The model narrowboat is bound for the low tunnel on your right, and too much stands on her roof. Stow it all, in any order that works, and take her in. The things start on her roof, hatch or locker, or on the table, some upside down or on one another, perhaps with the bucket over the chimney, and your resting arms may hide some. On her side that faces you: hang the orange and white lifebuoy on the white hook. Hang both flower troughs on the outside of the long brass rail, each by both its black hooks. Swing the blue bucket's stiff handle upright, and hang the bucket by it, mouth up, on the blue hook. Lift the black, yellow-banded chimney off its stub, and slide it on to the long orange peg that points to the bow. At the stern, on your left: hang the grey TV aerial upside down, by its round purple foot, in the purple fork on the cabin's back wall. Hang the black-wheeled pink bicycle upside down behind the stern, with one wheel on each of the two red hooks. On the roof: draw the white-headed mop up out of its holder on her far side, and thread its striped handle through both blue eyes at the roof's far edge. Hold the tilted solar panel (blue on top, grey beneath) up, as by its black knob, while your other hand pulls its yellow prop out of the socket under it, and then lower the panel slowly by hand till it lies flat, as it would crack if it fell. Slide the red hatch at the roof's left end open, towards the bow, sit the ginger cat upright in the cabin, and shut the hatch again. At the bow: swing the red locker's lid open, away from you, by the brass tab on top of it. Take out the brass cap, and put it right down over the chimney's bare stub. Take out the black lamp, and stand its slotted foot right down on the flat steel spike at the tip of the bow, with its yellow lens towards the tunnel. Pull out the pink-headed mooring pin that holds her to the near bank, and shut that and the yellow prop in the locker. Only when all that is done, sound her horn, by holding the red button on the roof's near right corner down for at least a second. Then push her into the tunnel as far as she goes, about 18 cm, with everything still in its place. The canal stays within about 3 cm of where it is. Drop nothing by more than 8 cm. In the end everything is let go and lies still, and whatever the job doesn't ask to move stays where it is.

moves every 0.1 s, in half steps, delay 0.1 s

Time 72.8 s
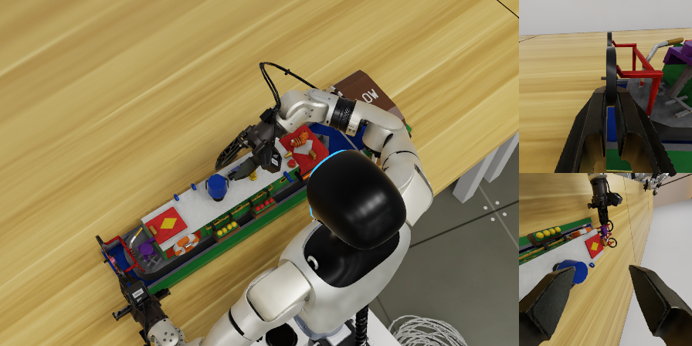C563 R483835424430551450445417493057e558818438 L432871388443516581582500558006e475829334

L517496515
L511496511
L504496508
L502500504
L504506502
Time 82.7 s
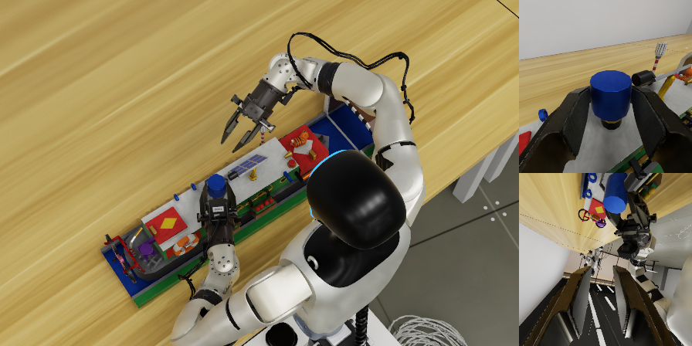C563 R484826433440550438579528445023e550792441 L478853429491506599600500509038e471830344

R502506500 L500500500500500500491
R502506500
R502504502
R502504500 L500496500500484500490
L498492498500468500490
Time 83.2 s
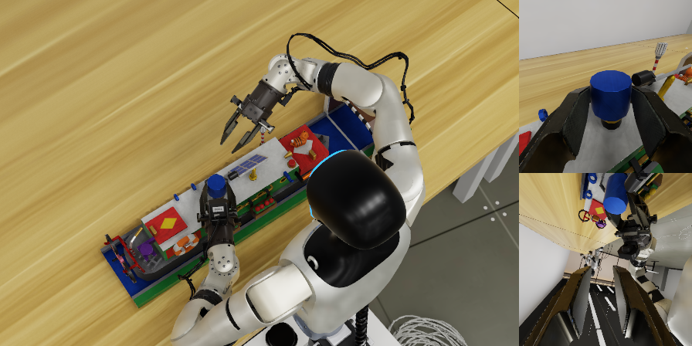C563 R484826433440551438579528445023e549792441 L478853429488506599599499512038e472830344

Re494486496 L502484496500462500490
Re492484496 L504478496500464502490
L502460496502474502490
L502448494500482502490
L496444494500494494490
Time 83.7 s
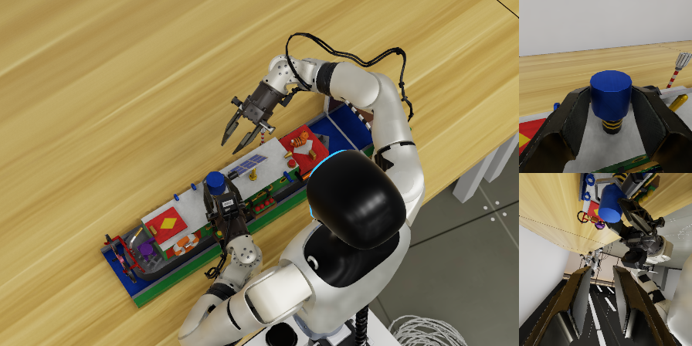C563 R485827433440551438579527445023e549791441 L478847429464507593593500536038e473832345

L494450494499502486490
L492466494499512474490
L494474496498520466490
Re492488496 L496478498500524460490
Re492488496 L498478500500524458490
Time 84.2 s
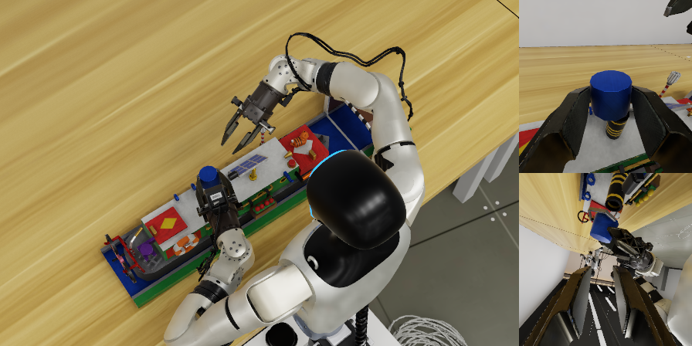C563 R484827433440551438579527445023e548790441 L475841427474516595595485528038e468825342

L498480502502524458490
R502502504 L498482502500524460490
L496484500500524460490
L494486498500524460490
L494488498498524460490
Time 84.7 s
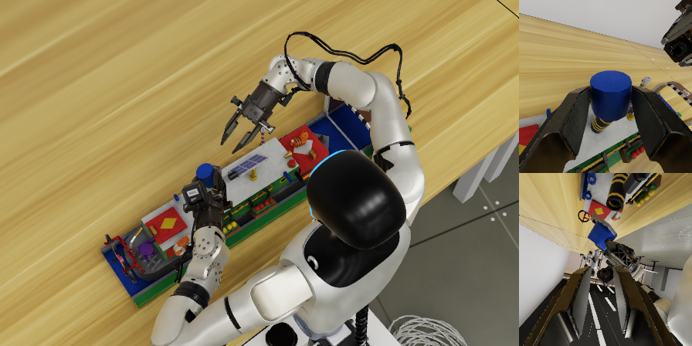C563 R484827433440550438579527445023e547789440 L474838427499522598589456511038e464816339

L492488500498522460490
L492490500498522462490
L492492498498522462490
L492492498496522462490e500502504
L490492497496522462490e500510508
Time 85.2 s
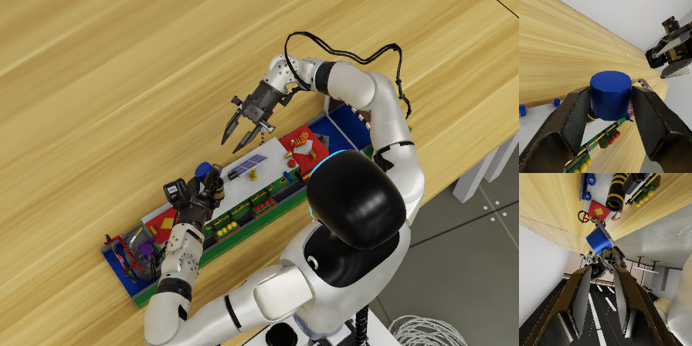C563 R484827433440551438579527445023e547789440 L474837427523521595574432497038e463813339

L490488499498524462490
L490488497498524462490
L490488499498522460490
L488488497496522462490
L488486497496522462490
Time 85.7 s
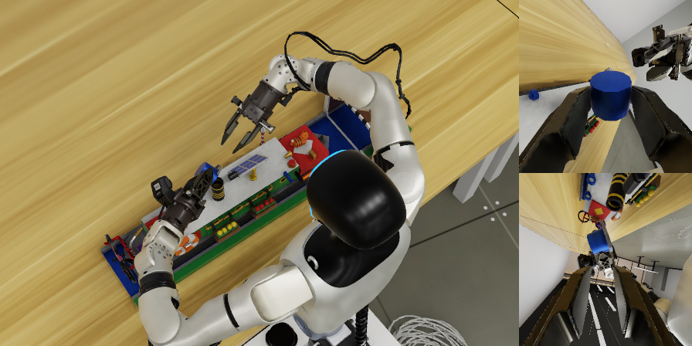C563 R484827433440551438579527445023e547789440 L474836427546513588549414487038e463816345

L488490495496522462490
L492498492494522460490e501512554
L492502492494522462490e503510560
L490500493495512476490
L486500493496504492490
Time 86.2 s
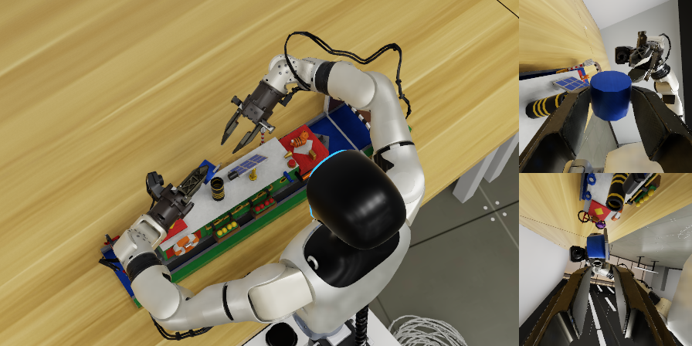C563 R484827433440551438579527445023e547789440 L474834427562500579522404482038e463818355

L494502494
L494498498
L496496500
L498496500
L498496500
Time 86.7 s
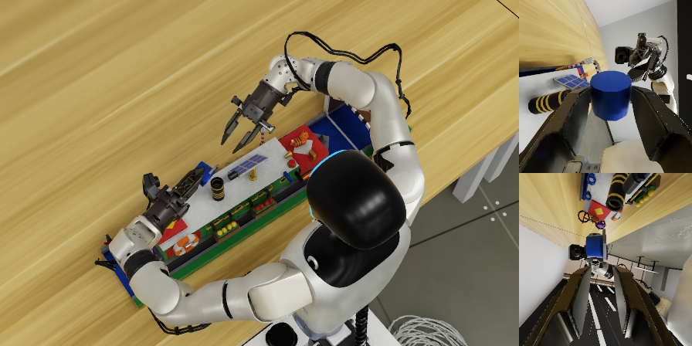C563 R484827433440551438579527445023e547789440 L473834426563500578520403484038e463817356

L498496500
hold
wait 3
R491510488500502500500
R485520481
R487522479
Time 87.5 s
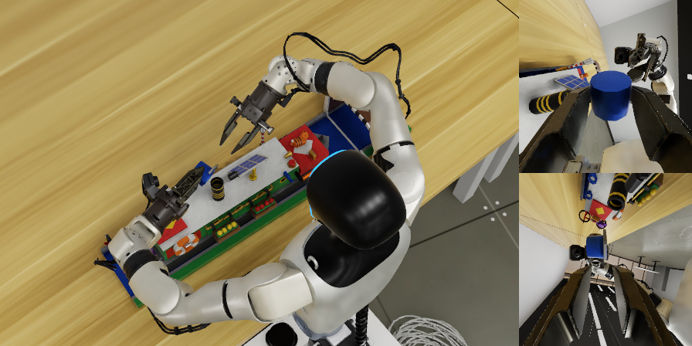C563 R483827433439550438579527445023e547789440 L473834426563500578521403484038e462817356

R489520485
R489520487500502498500
R491520486
R495516490
R496514492
